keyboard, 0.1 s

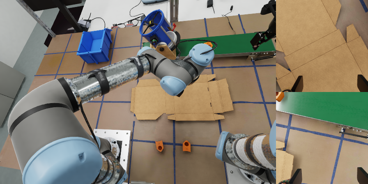R 457 606 462, 7 99 7, 99 -8 14, 88. L 75 706 346, -18 97 14, 49 -4 87, 88. Camera 859, -20 89 42, 98 22 0

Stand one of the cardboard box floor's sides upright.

L> d7 f9 s13 i1 q2 l1
